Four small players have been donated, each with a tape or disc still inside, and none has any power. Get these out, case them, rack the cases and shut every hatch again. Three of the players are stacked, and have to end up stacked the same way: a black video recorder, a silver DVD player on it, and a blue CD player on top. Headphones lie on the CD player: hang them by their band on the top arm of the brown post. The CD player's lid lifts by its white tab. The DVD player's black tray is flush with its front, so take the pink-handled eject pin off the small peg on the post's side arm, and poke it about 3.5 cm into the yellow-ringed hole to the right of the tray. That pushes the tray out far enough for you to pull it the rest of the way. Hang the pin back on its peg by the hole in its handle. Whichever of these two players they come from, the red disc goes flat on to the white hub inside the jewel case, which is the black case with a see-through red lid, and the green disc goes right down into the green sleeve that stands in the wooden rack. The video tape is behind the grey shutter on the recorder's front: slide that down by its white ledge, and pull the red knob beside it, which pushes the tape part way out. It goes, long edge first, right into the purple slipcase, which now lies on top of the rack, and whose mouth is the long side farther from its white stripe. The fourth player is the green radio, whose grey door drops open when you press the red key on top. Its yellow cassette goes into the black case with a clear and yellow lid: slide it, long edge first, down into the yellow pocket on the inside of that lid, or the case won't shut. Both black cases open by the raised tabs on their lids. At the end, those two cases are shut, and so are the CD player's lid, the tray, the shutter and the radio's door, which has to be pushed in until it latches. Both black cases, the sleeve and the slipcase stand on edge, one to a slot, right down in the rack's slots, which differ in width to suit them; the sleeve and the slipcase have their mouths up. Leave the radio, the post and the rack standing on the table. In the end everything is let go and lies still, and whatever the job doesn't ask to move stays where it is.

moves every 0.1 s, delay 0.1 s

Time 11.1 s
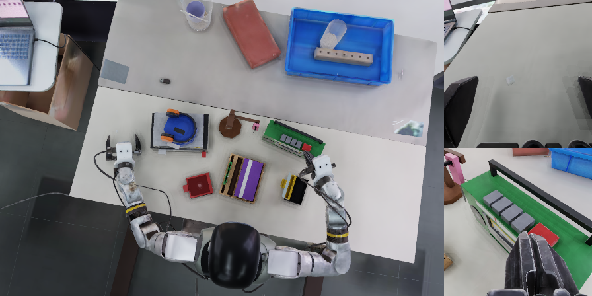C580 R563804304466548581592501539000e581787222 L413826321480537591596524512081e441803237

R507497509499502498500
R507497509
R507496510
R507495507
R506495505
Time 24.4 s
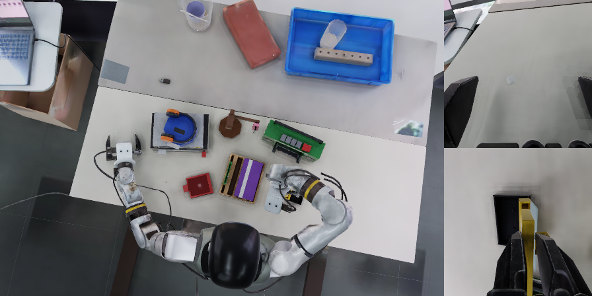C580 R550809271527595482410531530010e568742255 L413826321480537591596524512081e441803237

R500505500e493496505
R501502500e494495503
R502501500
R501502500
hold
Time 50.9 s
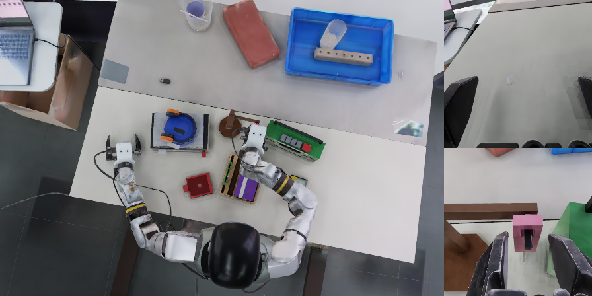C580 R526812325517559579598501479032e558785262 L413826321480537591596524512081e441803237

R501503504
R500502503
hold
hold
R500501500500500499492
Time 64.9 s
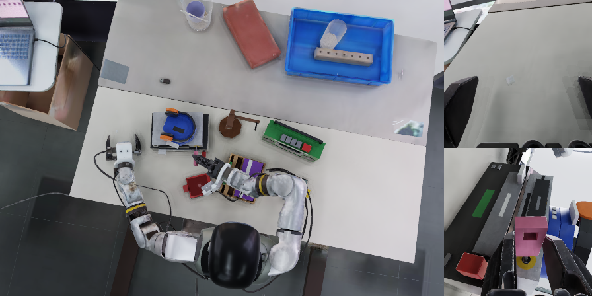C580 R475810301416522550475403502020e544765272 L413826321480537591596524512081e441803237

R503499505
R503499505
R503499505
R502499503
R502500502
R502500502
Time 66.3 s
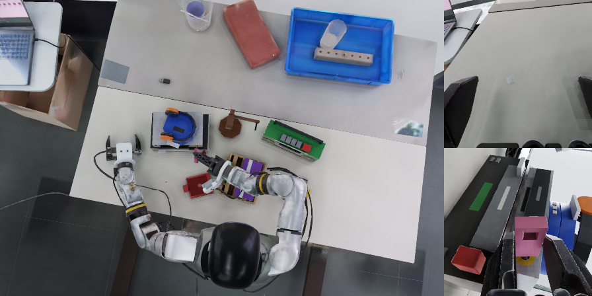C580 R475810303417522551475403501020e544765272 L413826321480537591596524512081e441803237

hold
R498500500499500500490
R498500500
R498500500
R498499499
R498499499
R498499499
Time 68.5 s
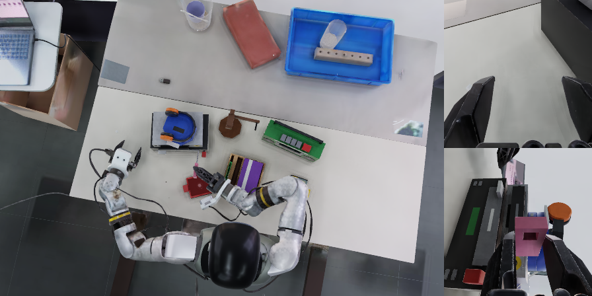C580 R476802291421506561502401512020e548772270 L427816309535549580588512454043e431793231

R503480504491509520490 L520482484496520496476
R503482507490510520490 L521482484496520496483
R503484509490510520490 L523483485496520495484
R504487510490511520490 L526482487496521495492
R506490512490512519490 L530482491496521496500
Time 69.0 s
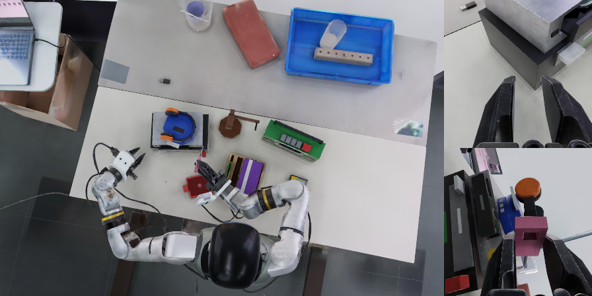C580 R478796296432495573529407521020e550779268 L437809303558551563572505430016e428788232

R507492511489513518490 L533481495496521496500
R508493511489513518490 L522488497497513497500
R509495512490514517490e496524488 L509494498498506498500
R510496511490514517490e495524487
R512495512490514517490 L499498500
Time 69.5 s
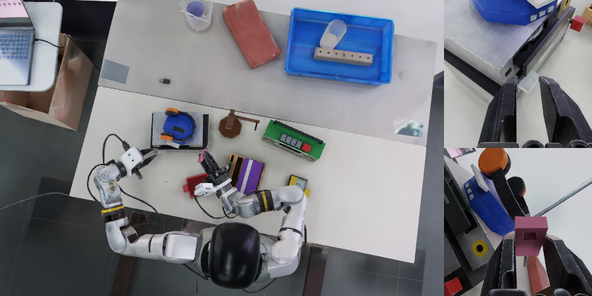C580 R484794303455494589558422524020e549788263 L446805302571551549557500418016e427785235

R514494511491514517490 L498498501e497493499
R513497510490514517490 L498497502e497492499
R515499509489514516490 L499499501
R516500509489514516490
R517501508489514517490
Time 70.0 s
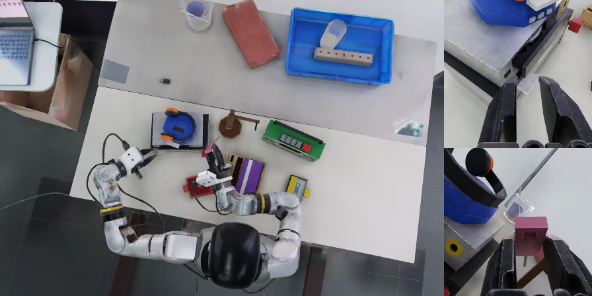C580 R491793309478500598579441518020e546795259 L445805302571550549557499418016e426784235

R517502507489514517490
R520503506488514516490
R520504505488513516490
R521508505487512516490
R520510505487512516490
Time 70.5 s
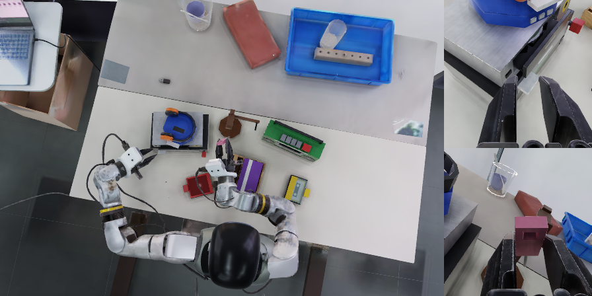C580 R501795313498513599592460507020e544799255 L445804302571550549557500418016e426783235

R521513505487512516490 Le498494499
R521516504486511516490 Le497493499
R522519502485511516490
R520520501485510516490e492509488
R519520501486509515490e492508490
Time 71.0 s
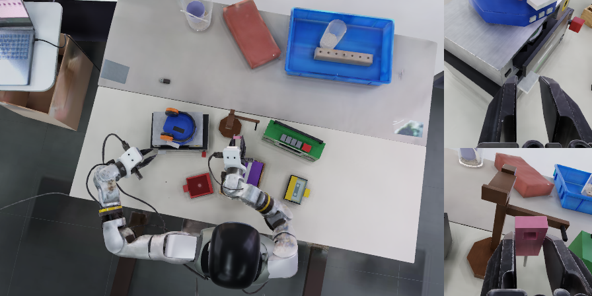C580 R514803316515537592598483491020e542802252 L445805302571550549557499418016e426782235

R516518502488507513490
R512514502491506510490
R507511501492504509490
R503509500494502508490
R501507499495501506490
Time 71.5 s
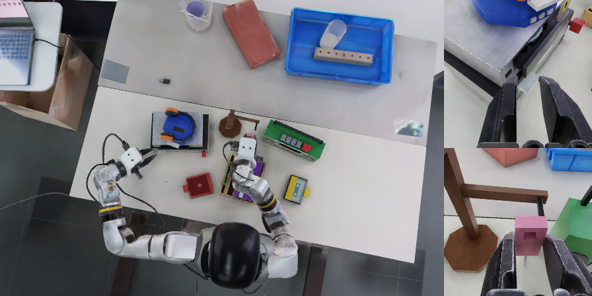C580 R523809318520551583598493481020e541803250 L445804302571550549557500418016e426782235

R498505500497500505490
R497504500497499505490
R497503500497499505490
R497502500497499505490
R496502499498499504490
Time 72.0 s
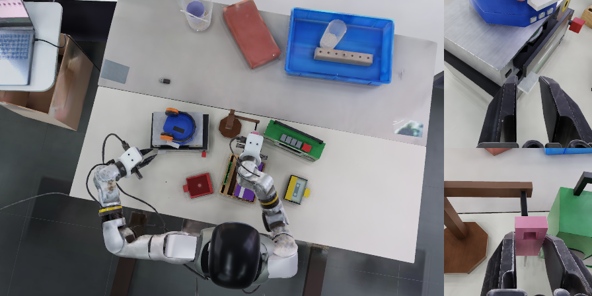C580 R526812319521557580597497477020e541803251 L445805302571550549557500418016e426782235

R493500499500498503490
R491499498501497502490
R490498498501497501490
R490498498501497501490
R490498498501497501490
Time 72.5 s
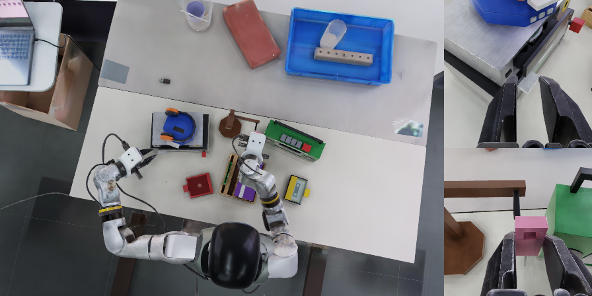C580 R527812319521558578597498476020e541803251 L445805302571550549557500418016e426782235

R489498498501496501490
R491498498502497501490
R494498498
R497499499
hold
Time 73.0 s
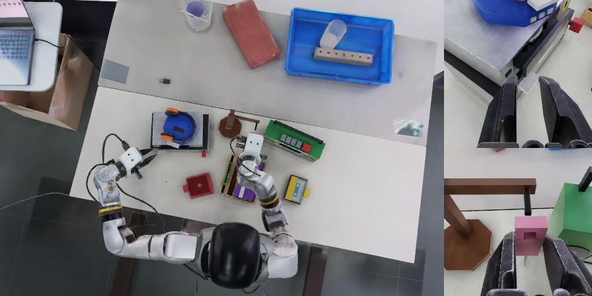C580 R524812319518558580598499478020e541803251 L445805302571550549557500418016e426782235

hold
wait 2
R501501502
R501501503
R502501505
R503500506
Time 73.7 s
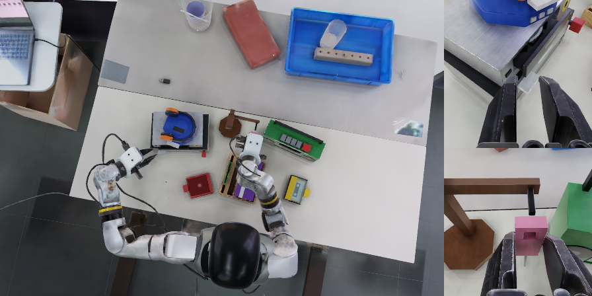C580 R524812319517558580598500479020e541803251 L445805302571550549557500418016e426782235

R503500504
R504500502
R504499502
R504499502
R504500504
R504500505
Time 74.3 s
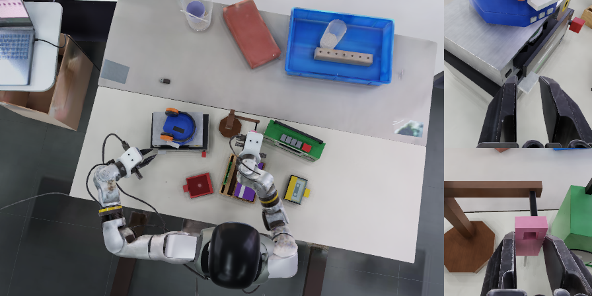C580 R524812320517558580598500479020e541802252 L445805302571550549557500418016e426782235

R504500507
R503500507
R503500505
R501500502
hold
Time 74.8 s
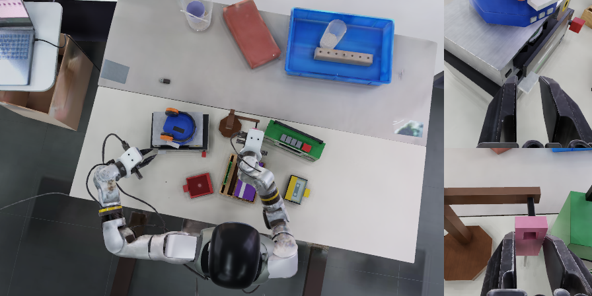C580 R525812322517558580598500479020e541801253 L445805302571550549557500418016e426782235

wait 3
R501500504 L506503504
R502501507 L512507508
R503501509 L515508509501500499500
R503502509 L514510507
R502501506 L509506505
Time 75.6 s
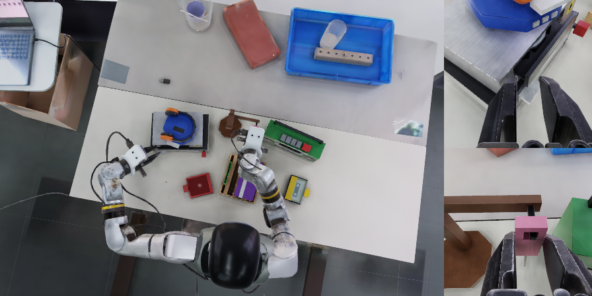C580 R525812325517558580598500479020e542800254 L449807305571549550558500418016e426783236

R501501503 L505503503
R501500501500500500514 L502501496
R500500500500500500512 L502501492
R500500500500500500508 L502499486
L503497483
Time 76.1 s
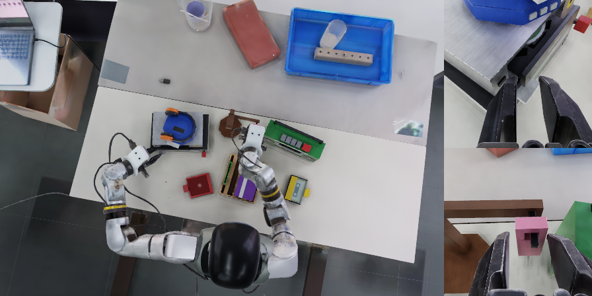C580 R525813326517558580598500479030e542800254 L449809302570551550558499419016e426784234

R499496494 L503497479
R498492489 L503496477
R497490485 L503495477
R494492486 L503495480
R494494487 L503495484
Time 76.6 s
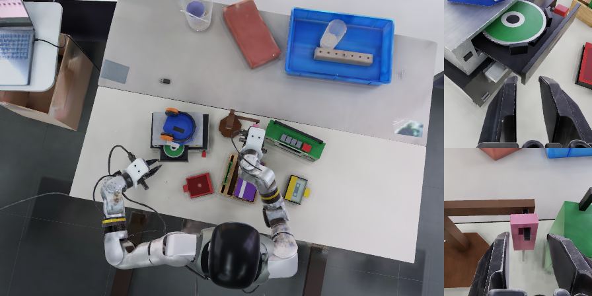C580 R525809322519557580597499478030e541801254 L449809292570551550559499419016e426783225

R496497492 L503495491
R497500495 L503496492
R497501497 L503496492
R497501498 L503497491
R497502498 L503497491
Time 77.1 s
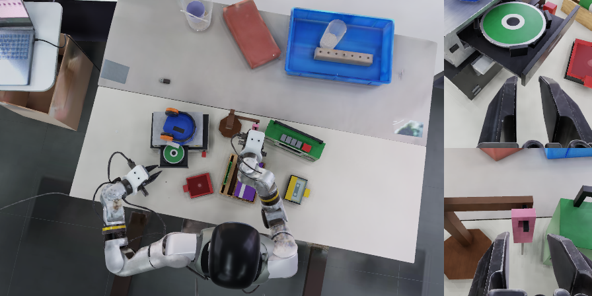C580 R525808321519557580597499478030e540801253 L449809289570551550559500419016e427782220

R497502498 L503497490
R498502498 L503498490
R498501499 L503497493
Re495501498 L503497496
Re495501498 L503498498
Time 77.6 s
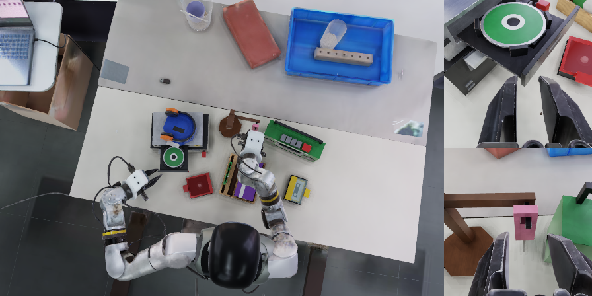C580 R524809320517558580598500479030e540801253 L449808286570551551559500419016e427782218

L502498498
R504499501 L502499498
L502499498
L502499499
hold
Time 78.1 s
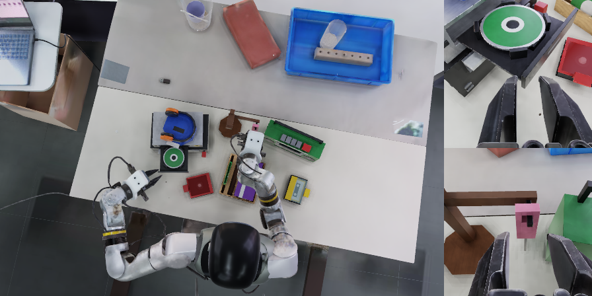C580 R524809320518558580598500479030e539802252 L450808286571550550558500419016e428782218

hold
hold
hold
R508499487503500502500 L496496497
R516498475505500504500 L491492495
R517496470507500506500 L488491495
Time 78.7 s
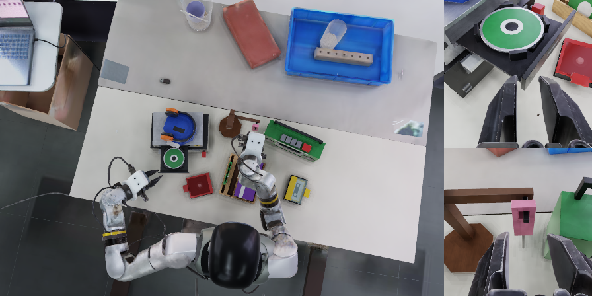C580 R528809316518556581597501478030e541804249 L449807284572549550557500418016e427782217

R522493475507500506500 L487491496501502503500
R527493478507499506500 L486492497502504505500
R529495481506499506500 L486492498503504506500
R530496483506499506500 L489495500504506508508
R532496485506500506500 L493496502505508510508
